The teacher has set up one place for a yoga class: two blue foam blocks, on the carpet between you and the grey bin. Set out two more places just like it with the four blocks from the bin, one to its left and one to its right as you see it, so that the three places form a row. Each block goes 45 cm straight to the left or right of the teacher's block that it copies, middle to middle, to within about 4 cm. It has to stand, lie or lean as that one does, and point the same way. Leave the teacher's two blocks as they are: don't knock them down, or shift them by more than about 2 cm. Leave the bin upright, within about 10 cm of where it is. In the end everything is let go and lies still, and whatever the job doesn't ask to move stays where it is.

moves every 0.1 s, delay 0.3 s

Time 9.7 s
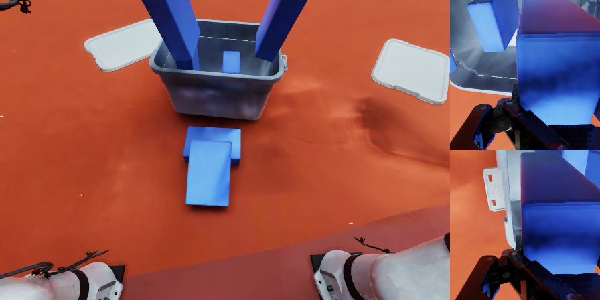C560 R551562421479592533404474511071e589525283 L455559416528590534404523518071e409528280

R525498482500499504490 L472498479497502495490
R525501482501499504490 L473500479496502495490
R525504483501500504490 L473502479497502495490
R525507483501500504490 L474503478496502494490
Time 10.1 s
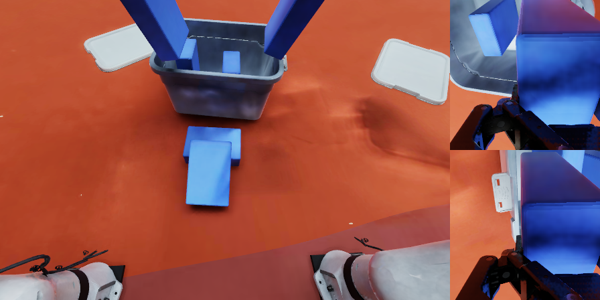C560 R561558414472590533406467510071e592520274 L443556409534589531406529519071e404523272

R524509484500499504490 L474504478496501494490
R523510484500499504490 L474504478497501495490
R523510482500499505490 L475505478497501495490
R522511481500499505490 L475506477497501494490
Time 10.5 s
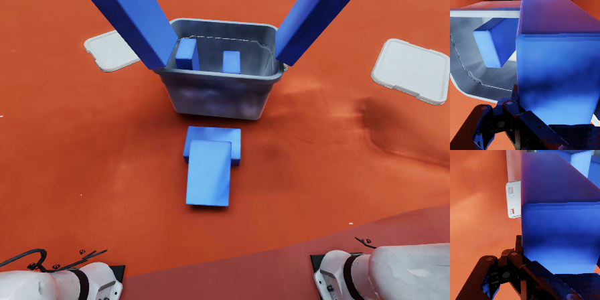C560 R572560407467588534408462509071e594516265 L431557401541588525409537519071e401519265

R522511481500499505490 L473505478497501493490
R521513481500500505490 L473505479497501493490
R520513481500499506490 L475505479497501493490
R519515481500499507490 L476509481498501493490
